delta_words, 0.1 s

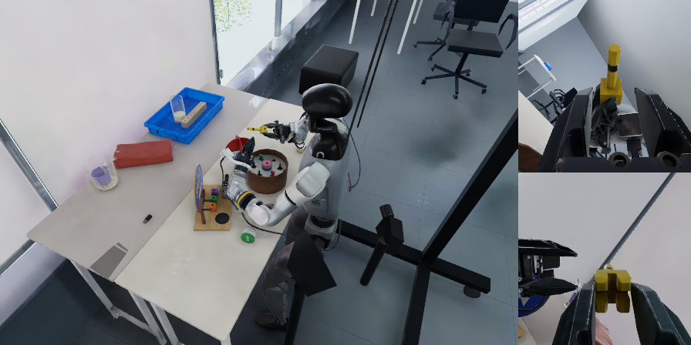R 27 753 988, -82 -44 -37, -5 -59 81, 23. L -27 761 938, 29 -45 84, 34 -78 -53, 30. Camera 966, 1 70 71, 100 -1 0

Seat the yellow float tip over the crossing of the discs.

R right 0 close 23 L up 3 away 3 tipaway 0 open 1
